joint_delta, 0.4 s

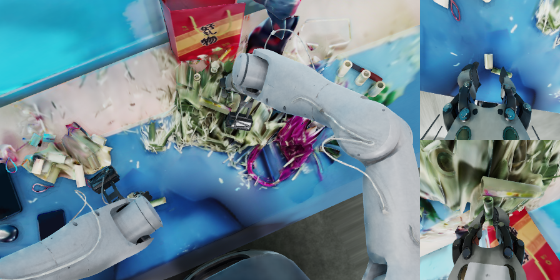R joints 10 -65 -43 -56 -107 -33 -25, 580 -235 60, 25 10 -96, 49 85 21, 18. L joints -17 -67 45 -107 -91 46 24, 395 137 70, 33 7 -94, 22 -97 1, 42. Camera 226 -12 1148, 22 -10 -97, -40 -91 0

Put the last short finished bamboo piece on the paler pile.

R546524500449500475498513 L546448546577514442485501
